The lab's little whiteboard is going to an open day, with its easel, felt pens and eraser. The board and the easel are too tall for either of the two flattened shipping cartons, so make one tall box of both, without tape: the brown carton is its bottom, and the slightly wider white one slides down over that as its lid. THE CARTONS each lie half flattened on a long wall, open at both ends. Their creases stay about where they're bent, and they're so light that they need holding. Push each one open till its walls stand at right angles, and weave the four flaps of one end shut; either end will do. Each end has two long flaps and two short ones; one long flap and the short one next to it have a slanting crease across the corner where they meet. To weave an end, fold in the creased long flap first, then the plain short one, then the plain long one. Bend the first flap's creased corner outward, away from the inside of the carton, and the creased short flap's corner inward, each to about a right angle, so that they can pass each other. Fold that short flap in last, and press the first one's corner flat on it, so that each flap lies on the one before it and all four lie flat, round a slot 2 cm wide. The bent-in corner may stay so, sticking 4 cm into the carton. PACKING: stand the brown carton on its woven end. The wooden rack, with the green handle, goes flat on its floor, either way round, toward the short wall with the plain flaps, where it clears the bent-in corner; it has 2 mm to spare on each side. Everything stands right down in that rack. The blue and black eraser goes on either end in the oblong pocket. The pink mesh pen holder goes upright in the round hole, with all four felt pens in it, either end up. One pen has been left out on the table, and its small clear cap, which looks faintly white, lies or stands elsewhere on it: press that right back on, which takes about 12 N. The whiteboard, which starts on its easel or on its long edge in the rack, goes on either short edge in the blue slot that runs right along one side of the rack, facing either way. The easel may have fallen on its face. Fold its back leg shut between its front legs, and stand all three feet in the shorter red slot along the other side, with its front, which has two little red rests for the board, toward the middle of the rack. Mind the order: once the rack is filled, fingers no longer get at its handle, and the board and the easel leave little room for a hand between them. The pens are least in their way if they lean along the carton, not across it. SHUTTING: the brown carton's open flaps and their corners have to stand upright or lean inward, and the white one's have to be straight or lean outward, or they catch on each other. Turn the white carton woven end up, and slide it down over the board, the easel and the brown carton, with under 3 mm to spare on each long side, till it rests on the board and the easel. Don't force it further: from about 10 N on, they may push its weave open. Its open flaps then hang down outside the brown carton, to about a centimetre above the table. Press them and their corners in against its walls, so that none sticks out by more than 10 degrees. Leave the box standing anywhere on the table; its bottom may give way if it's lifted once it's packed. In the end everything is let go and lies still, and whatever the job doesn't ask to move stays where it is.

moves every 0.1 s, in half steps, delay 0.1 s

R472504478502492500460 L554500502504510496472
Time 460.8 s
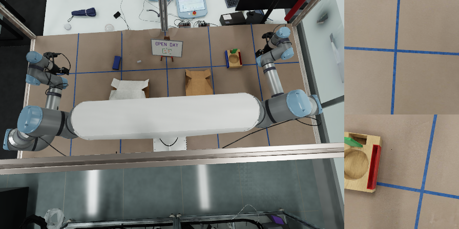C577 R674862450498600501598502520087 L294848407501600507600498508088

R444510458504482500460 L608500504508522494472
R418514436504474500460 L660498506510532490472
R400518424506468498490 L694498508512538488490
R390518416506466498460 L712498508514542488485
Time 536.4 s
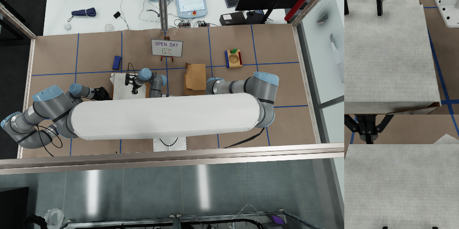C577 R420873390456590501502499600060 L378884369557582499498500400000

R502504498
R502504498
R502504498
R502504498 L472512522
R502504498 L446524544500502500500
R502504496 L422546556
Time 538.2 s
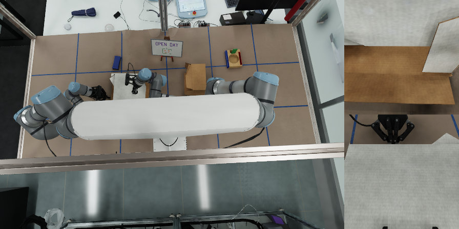C577 R420873390456590501502499600060 L365907380557582498497500400000

R502504498 L538476498
R502504498 L540466498
R502504496 L538460498
R502504498 L544466498
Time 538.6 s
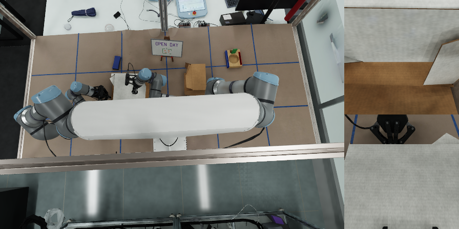C577 R420873390456590501502499600060 L369904380557582498497500400000

R502504498 L550474498
R502504496 L554480496
R502504496 L556482496
R502504498 L514478510
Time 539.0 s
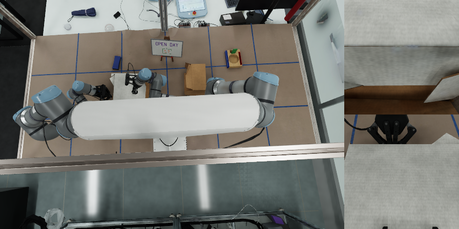C577 R420873390456590501502499600060 L375901380557582498497500400000

R502504498 L470472524
R502504498 L436466546502500496500
R502504498 L414462564504498494500
R502504498 L414460584508494488500
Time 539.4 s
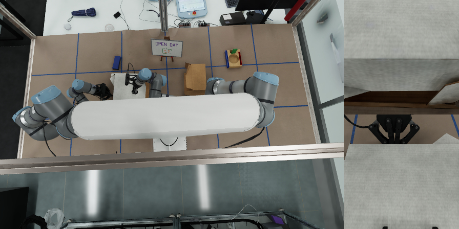C577 R420873390456590501502499600060 L372898383558582499497500400000

R502504498 L420460600512490484500
R502504496 L426458610516486480500
R502504498 L432458618518484478500
R502504498 L450468590514486482500
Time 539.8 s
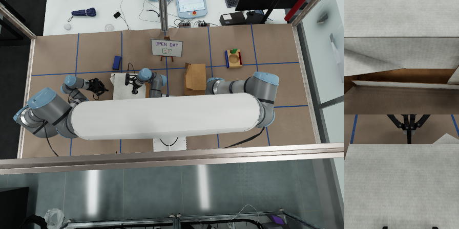C577 R420873390456590501502499600060 L362893396563578505502505400000

R502504498 L466476562510490488500
R502504498 L480486534506494494500
R502504498 L490492518
R502504496 L496496508
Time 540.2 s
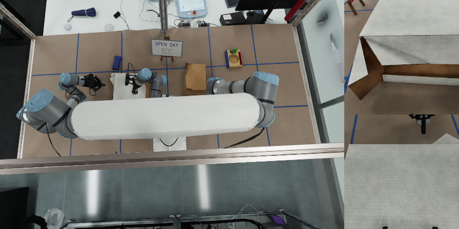C577 R420873390456590501502499600060 L358890403566574511506509401000

R502504496 L498498504
R502504498
R502504496
R502504498
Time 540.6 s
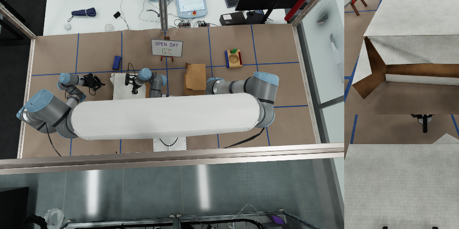C577 R420873390456590501502499600060 L358890404566574512507510401000

R502504498
R502504498 L506508534
R502504496 L514516570
R502504498 L518524604
R502504498 L522528628
R502504496 L524530640
R502504498 L526530646
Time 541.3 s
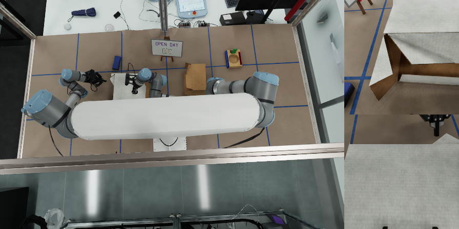C577 R420873390456590501502499600060 L360893416566574512507510401000

R502504498 L532530644
R502504498 L536528642
R502504498 L556526608
R502504498 L576524574
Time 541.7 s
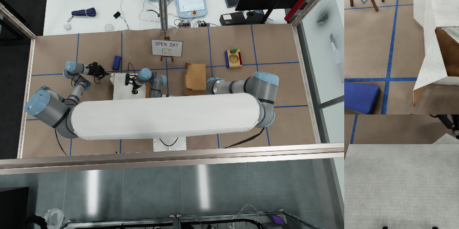C577 R420873390456590501502499600060 L364897434566574512507510401000

R502504498 L590520536
R502504498 L598520506
R502504498 L574516476
R502504498 L548510454
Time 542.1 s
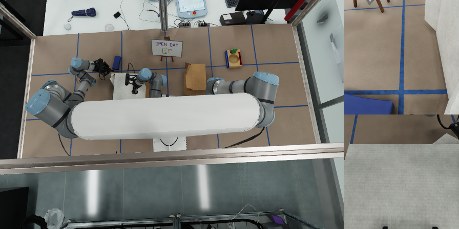C577 R420873390456590501502499600060 L374899438566574512507510401000

R502504496 L520508438
R502504498 L504506428
R502504498 L494504424
R502504498 L488502422
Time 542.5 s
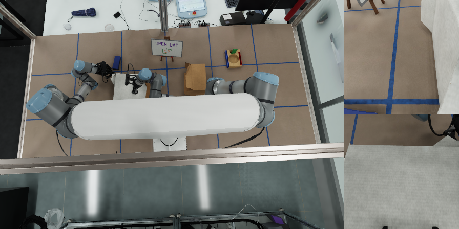C577 R420873390456590501502500600061 L376900431566574512507510401000

L490500420
L492500420
L504498424
L514500426
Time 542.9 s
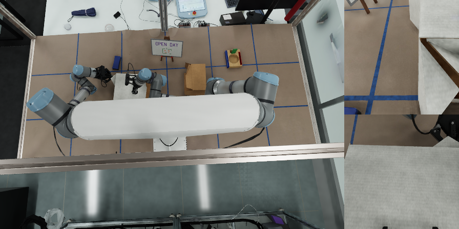C577 R420873390456590501502500600061 L375900422566574512507510401000

L530500434
L544500440
L502486456
L456472468
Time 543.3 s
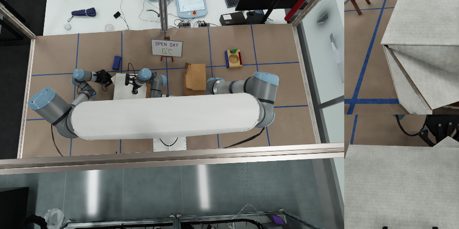C577 R420873390456590501502500600061 L378900414566574512507510401000

L432436478494506504500
L422406486492508510500
L430378490488512514500
L440358490484514518500
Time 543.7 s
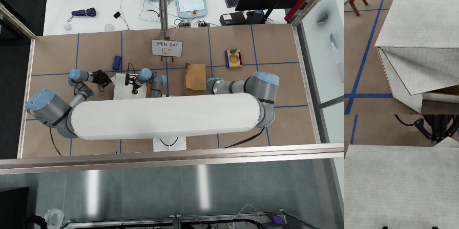C577 R420873390456590501502500600061 L370892412564576509504508400000

L470358488484514518500
L496362484484514518500
L542404482488510512500
L582442478492508508500
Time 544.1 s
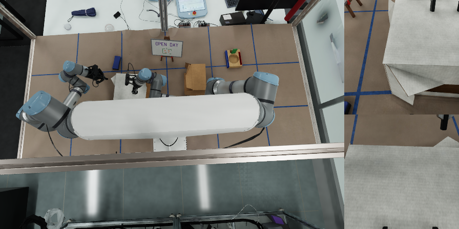C577 R420873390456590501502500600061 L367876411559581500498501400000

L580488488496504504500
L566524496
L542544506
L522552516
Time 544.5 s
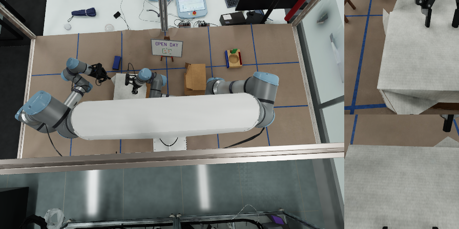C577 R420873390456590501502500600061 L375875410557582498497500400000

L516556522
L516556524
L528550522
L540544518
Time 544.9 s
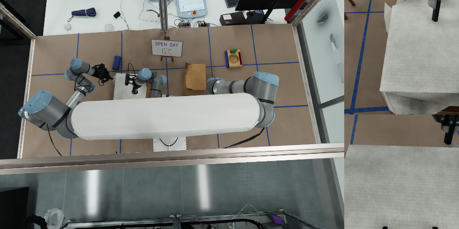C577 R420873390456590501502500600061 L377881413557582498497500400000

L536530512
L528520506
L490500504
L454484502
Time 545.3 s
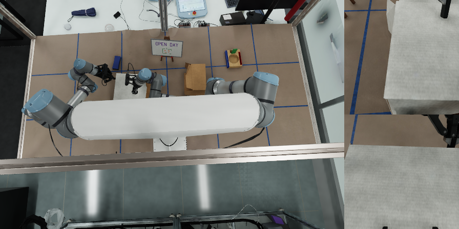C577 R420873390456590501502500600061 L381885414557582498497500400000

L418482488
L390486472
L372498454
L364508440
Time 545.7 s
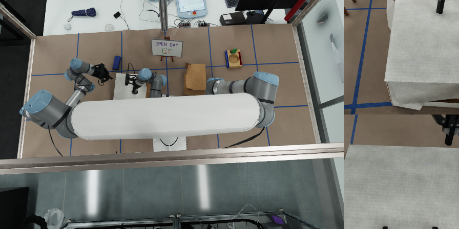C577 R420873390456590501502500600061 L371883412557582498497500400000

L394508448
L426508462
L456504476
L478502488
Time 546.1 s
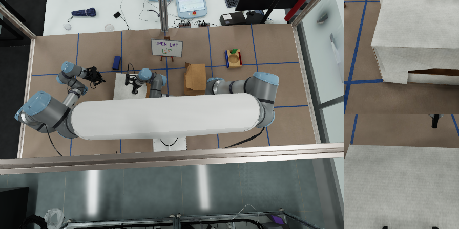C577 R420873390456590501502500600061 L359884407557582498497500400000

L488502494
L494502496
L496502498
hold
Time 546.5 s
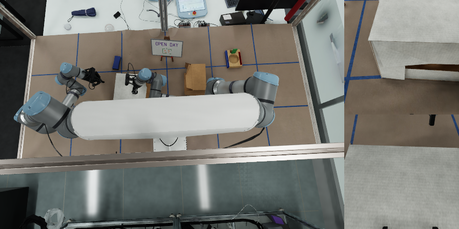C577 R420873390456590501502500600061 L358884406557582498497500400000

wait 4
L530496512500502500500
L556492522
L580490532500506500500
L600488538500506500500
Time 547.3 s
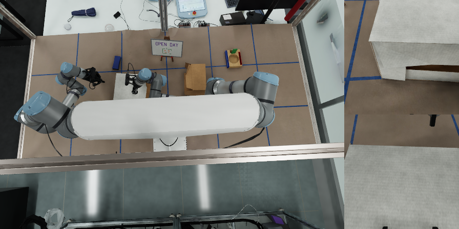C577 R420873390456590501502500600061 L361883408557582497496500400000

L602490538500506500500
L602494536
L592502528
L582508520
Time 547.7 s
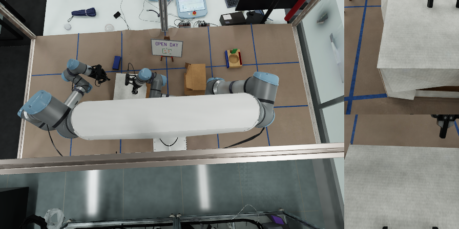C577 R420873390456590501502500600061 L373883412557582496494500400000

L574514514
L568518512
L552516508
L536510506
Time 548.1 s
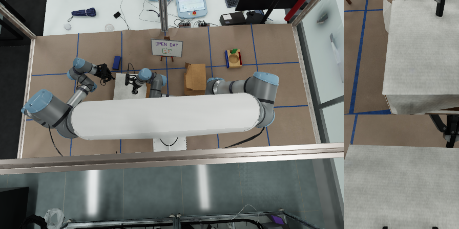C577 R420873390456590501502500600061 L381884414557582496494500400000

L500498504
L468486504
L438480496
L416478492
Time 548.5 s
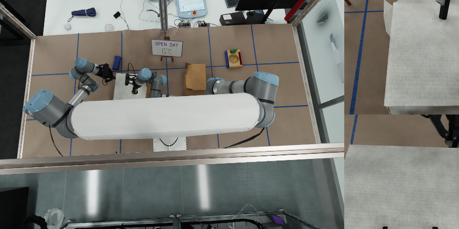C577 R420873390456590501502500600061 L381884414557582496493500400000

L400488476
L392498462500496500500
L388506452
L386512446500494500500
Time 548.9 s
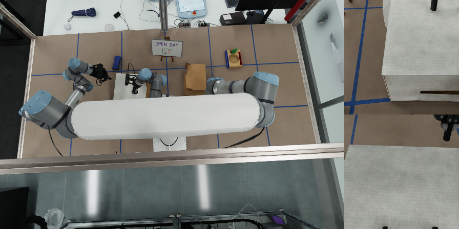C577 R420873390456590501502500600061 L369883412557582496494500400000

L412510456
L440508468
L464504482
L482502490
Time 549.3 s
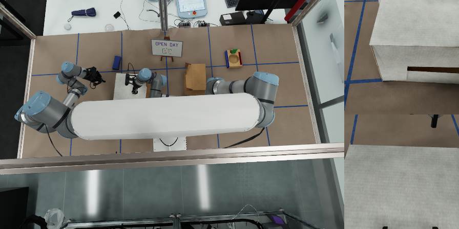C577 R420873390456590501502500600061 L359884407557582497496500400000

L490500496
L496500498
hold
hold
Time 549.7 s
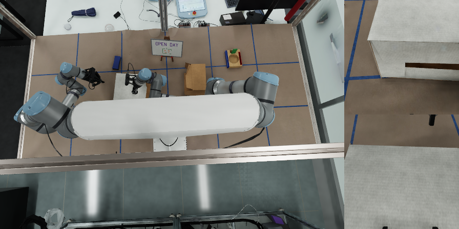C577 R420873390456590501502500600061 L358884406557582498496500400000

hold
hold
R518468496500500492470
R536432496500498486470
R588418494500498466470
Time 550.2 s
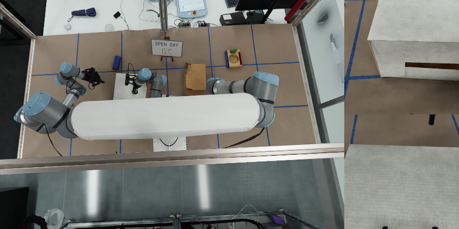C577 R421872389458591501502500600061 L358884406557582498496500400000

R634412494500498448490
R676426494500498432479
R704438492500498422494
R720456492500498416500
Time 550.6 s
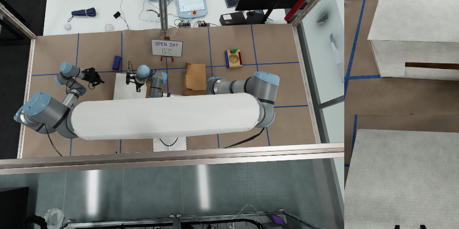C577 R437863388479598501501499600030 L358884406557582497496499400000

R728466492500496414500
R728474490500496412500
R730480490500496412500
R728494490500496412500
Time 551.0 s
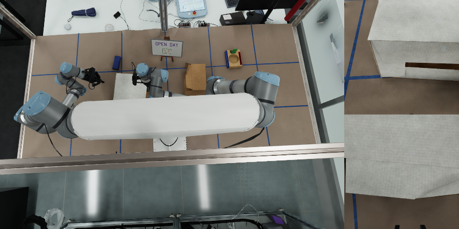C577 R464860388515599501500499600030 L358884406557582498496500400000

R726506488498496412500
R714538488498496416500
R704566488498496420500
R694598490500498426500
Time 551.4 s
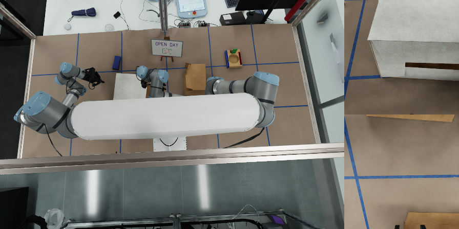C577 R491862386549587501499500600030 L358884406557582497496499400000

R684616490500498430500
R672626492500498446500
R664628496500498460500
R622598498500498474500
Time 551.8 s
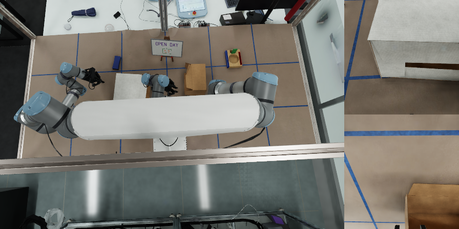C577 R512876385570571501498500600030 L358884406557582497496500400000

R582568498500498486500
R546538498500500492500
R522520498
R510510500
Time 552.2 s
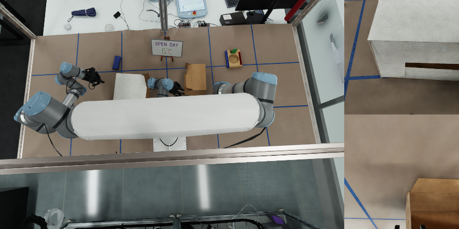C577 R522884385575567502497501600030 L358884406557582497496500400000

R504506500
hold
hold
hold
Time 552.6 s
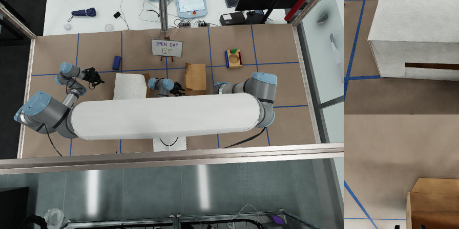C577 R523885385575566501498501600030 L358884406557582497496500400000

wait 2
R520516500500498502500
R542534500
R556548502
R564554502
R550544502
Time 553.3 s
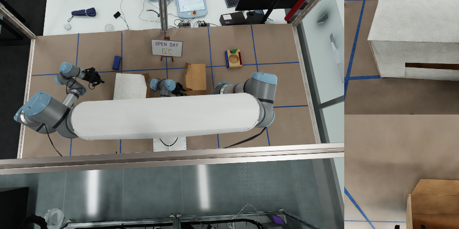C577 R527889385574567502497501600030 L358884406557582498496500400000

R536530502
R520516502
R510508502
R504502500
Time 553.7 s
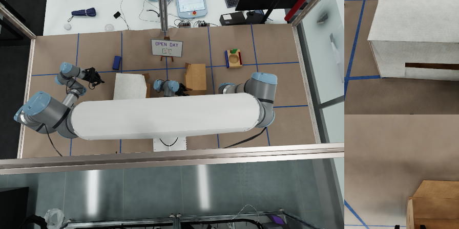C577 R531892385574567502497501600030 L358884406557582497496500400000

R502500500
hold
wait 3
R500500500500498500470
R500500502500498500470
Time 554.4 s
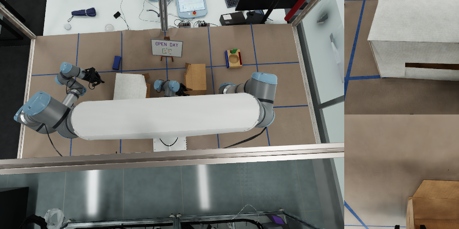C577 R532892385574567502497501600030 L358884406557582498496500400000

R500500502500498498470
hold
R498480502500502506478
R496460502500504512494
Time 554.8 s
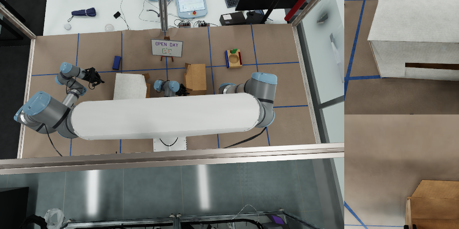C577 R532892386575567503496501600003 L358884406557582498496500400000

R484434504500510532500
R478416508502516548500
R468410512502524560500
R458408514504528568497
